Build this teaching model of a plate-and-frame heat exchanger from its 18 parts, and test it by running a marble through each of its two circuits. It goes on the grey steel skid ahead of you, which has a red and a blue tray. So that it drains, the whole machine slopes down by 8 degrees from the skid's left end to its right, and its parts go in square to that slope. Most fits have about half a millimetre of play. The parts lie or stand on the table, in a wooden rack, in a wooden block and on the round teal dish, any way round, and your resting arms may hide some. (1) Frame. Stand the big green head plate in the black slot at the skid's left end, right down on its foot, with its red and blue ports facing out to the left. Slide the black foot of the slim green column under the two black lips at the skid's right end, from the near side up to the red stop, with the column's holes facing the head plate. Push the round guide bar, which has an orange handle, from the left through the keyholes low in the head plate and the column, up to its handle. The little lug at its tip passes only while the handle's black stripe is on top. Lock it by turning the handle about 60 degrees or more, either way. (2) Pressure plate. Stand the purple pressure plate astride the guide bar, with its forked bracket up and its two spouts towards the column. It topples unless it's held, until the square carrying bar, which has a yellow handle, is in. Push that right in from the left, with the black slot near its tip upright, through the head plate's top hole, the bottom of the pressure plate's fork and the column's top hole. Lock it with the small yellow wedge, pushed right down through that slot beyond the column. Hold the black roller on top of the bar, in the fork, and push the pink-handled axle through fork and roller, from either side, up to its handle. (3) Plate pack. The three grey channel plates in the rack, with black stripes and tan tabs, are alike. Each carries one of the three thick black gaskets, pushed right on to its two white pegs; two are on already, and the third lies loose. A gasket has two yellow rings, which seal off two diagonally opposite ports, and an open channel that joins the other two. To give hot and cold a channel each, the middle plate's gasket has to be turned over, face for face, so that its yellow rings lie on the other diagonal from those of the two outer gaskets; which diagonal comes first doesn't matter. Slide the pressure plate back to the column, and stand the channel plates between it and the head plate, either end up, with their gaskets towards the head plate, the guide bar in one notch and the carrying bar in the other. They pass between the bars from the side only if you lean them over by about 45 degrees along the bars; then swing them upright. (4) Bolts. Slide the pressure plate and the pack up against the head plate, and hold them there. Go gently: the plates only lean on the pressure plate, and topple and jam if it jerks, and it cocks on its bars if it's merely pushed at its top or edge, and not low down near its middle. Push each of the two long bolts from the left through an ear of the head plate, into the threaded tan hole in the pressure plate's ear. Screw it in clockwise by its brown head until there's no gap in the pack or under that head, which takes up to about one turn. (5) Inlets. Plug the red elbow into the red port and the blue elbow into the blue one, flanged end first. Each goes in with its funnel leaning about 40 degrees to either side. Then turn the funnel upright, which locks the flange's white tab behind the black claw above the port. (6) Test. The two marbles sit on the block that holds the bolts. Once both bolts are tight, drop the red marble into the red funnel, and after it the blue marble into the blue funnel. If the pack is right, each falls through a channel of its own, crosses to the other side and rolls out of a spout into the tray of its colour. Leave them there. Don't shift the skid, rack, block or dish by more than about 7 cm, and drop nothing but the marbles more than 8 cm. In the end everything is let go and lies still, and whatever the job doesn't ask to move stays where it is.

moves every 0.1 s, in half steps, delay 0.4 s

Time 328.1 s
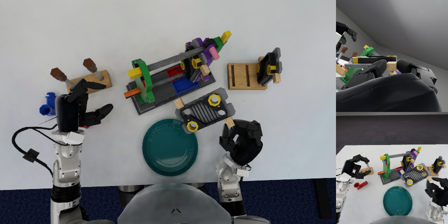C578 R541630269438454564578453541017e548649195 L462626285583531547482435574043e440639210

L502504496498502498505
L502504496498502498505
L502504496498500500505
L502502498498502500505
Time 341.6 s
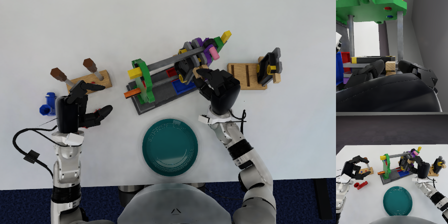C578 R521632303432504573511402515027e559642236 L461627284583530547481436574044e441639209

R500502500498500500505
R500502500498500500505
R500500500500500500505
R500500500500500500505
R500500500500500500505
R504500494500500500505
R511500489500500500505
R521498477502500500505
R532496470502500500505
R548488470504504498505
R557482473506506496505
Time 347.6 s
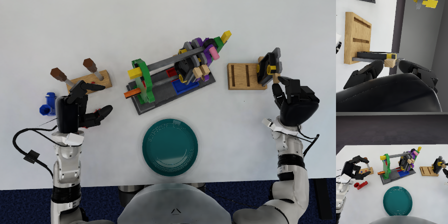C578 R579640302478526594488404524029e575633227 L461627284583530547481436574045e441639209

R494506504500498500484
R492506502500498500481
R492502502500498500488e492510500
R492502502500498500491
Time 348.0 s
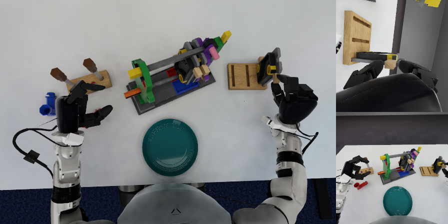C578 R579641303478526594488404524026e574634229 L461627284583530547481436574045e441639209

R492502502500496500491
R494502502498496500491
R494502500
R494502500
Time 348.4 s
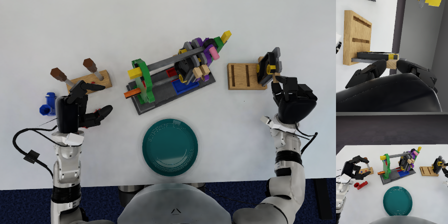C578 R579641303478526594488404524018e574634230 L461627284583530547481436574045e441639209

R494502500
hold
hold
hold
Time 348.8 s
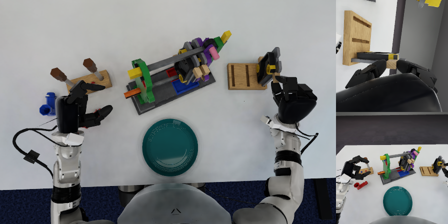C578 R579641303477526594488404524018e573634230 L461627284583530547481436574045e441639209

hold
hold
hold
R500498500
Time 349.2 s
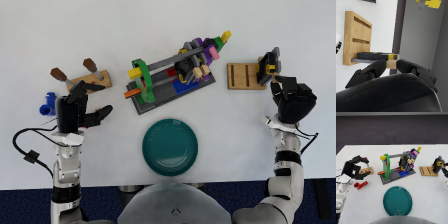C578 R578641303477526594488404524018e573635229 L461627284583530547481436574045e441639209

R500494500
R500482500
R504470500502502504490
R508458500503502512490
R514448501505504518490
R518450501507504518490
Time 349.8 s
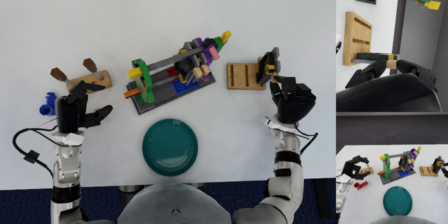C578 R578641303476527593488404524018e573635229 L461627284583530547481436574045e441639209

R520462501505506516490
R518474499504506510490
R518482499504506504490
R516486499504506500490
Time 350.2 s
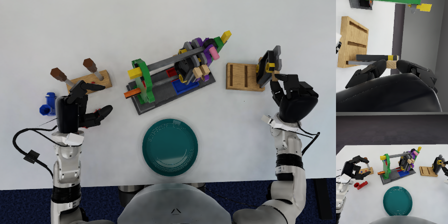C578 R577637303473527592493404526018e575634226 L461627284583530547481436574045e441639209

R516488501504506500490
R516488501504506500490
R516488501504506500490
R514490499504504500490
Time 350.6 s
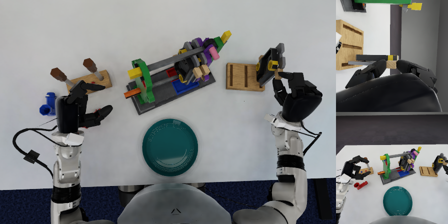C578 R577634303471525592499403526018e575634226 L461627284583530547481436574045e441639209

R508492500
R504496500
hold
hold
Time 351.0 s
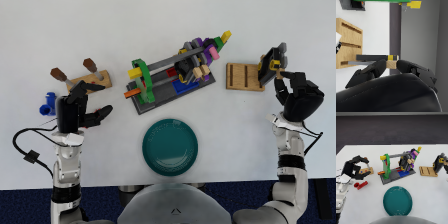C578 R578634303473525593499403525018e575634226 L461627284583530547481436574045e441639209

hold
R498498496498500506490
R496498494497502512490
R491494488495502522490
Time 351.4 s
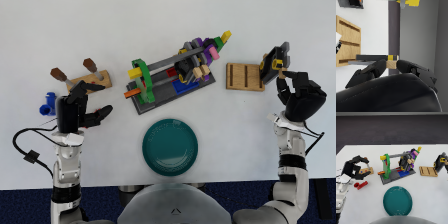C578 R579633303473524593499403524018e575634226 L461627284583530547481436574045e441639209

R489490485492502532490
R485488481490500540490
R483486479490500544490
R483486479490500544490
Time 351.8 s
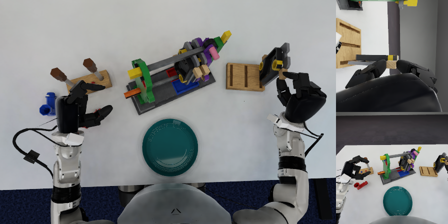C578 R579633302473524593503403525018e576634224 L461627284583530547481436574045e441639209

R483486479490502546490
R481488477490500544490
R477490473490498542490
R464496464492486532490
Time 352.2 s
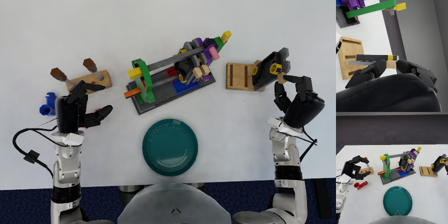C578 R577631299469523592526408531018e575636218 L461627284583530547481436574045e441639209

R450500456497478526490
R438504449501470516490
R432504449505466512490
R444502459508472508490
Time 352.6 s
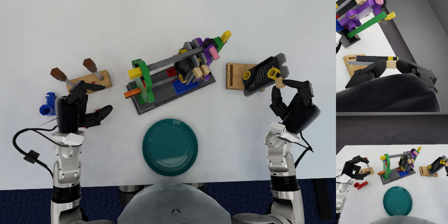C578 R574630294463520591548420537018e574638212 L461627284583530547481436574045e441639209

R442506459508470508490
R434510453506468508490
R442512457504472506490
R440510455506470504490
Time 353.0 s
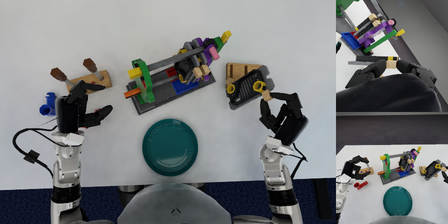C578 R565631286448516584549425545018e573638204 L461627284583530547481436574045e441639209

R434512451506468506490
R442512457504472504490
R436510465508478506490
R426508466514482507490
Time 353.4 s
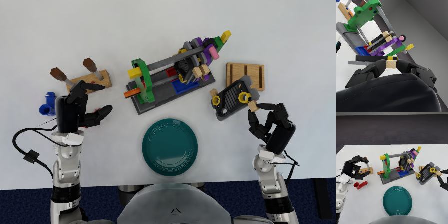C578 R557632279435510575546426550018e572637200 L461627284583530547481436574045e441639209

R417506476522492509490
R418502488526502507490
R438504495518504503490
R448508495508502502490
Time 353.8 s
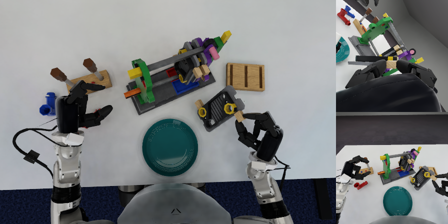C578 R546634272424503565542425552018e569639197 L461627284583530547481436574045e441639209

R452508498502502504490
R452504498502502508490
R464504496
R468502494496498506490
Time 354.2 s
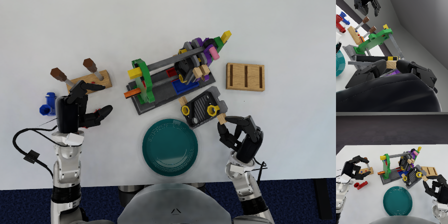C578 R537633272426491566546421541018e563645199 L461627284583530547481436574045e441639209

R470502497494496508490
R468498496494496508490
R468500494494494508490
R470498493494494506490
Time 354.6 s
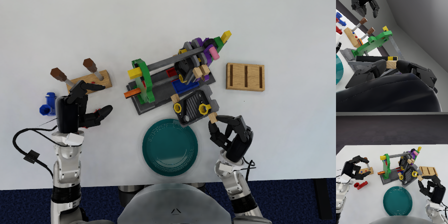C578 R532633273428488568550422539018e558647200 L461627284583530547481436574045e441639209

R472498493494494506490
R472498495494494508490
R476498493496496506490
R480498493498496504490
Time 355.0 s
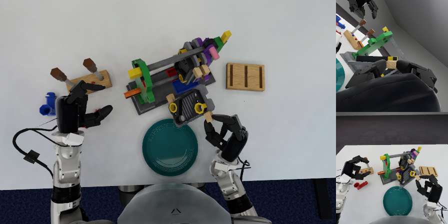C578 R529634273428488569553426542018e556648200 L461627284583530547481436574045e441639209

R484496493
R484498491
R484498491
R484498491
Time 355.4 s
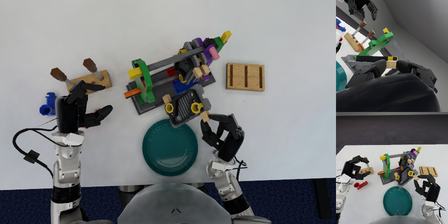C578 R527633273428488569554428544018e554649200 L461627284583530547481436574045e441639209

R488498493
R494500496
hold
hold
